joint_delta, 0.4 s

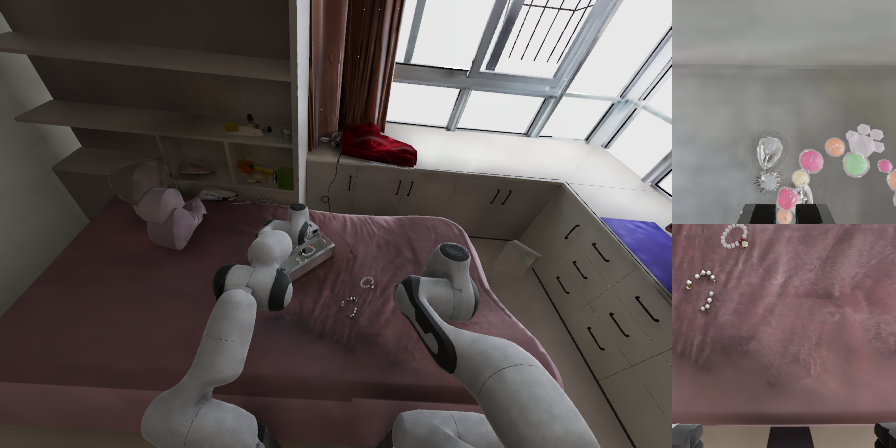R joints 0 -39 -1 -158 1 121 45, 337 -280 356, 4 2 -100, -1 -100 -2, 78. L joints -11 60 4 -66 -5 124 -5, 745 164 89, -4 -1 -100, 69 -73 -2, 9. Camera -111 -7 1148, 71 1 -71, 4 -100 3

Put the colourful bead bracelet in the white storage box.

L497534505526506524499497
